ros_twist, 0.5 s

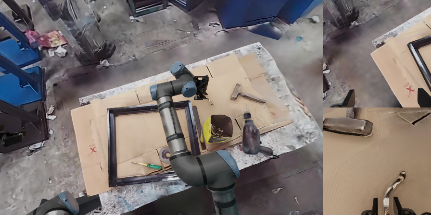R 843 -281 25, -3 -64 -77, -100 5 -1, 25. L 374 445 414, 46 0 -89, -1 -100 0, 87. Camera 352 -117 1098, 32 7 -95, 22 -98 0

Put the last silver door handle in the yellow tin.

right_twist: {linear: {x: 0.000, y: 0.000, z: -0.007}, angular: {x: 0.00, y: 0.00, z: 0.00}}
right_gripper: {position: 0.025}
left_twist: {linear: {x: 0.000, y: 0.000, z: 0.000}, angular: {x: 0.00, y: 0.00, z: 0.00}}
left_gripper: {position: 0.087}
